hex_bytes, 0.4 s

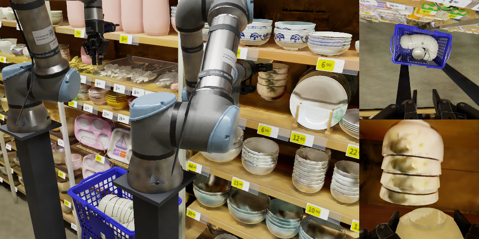R 353 316 1410, 60 4 80, -80 10 59, 88. L -350 296 1372, 4 97 -24, 87 -15 -48, 29. Camera 485, 0 38 93, 100 0 0

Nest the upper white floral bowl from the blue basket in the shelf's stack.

7EA8098F98278887DF001800800800800800800ACC
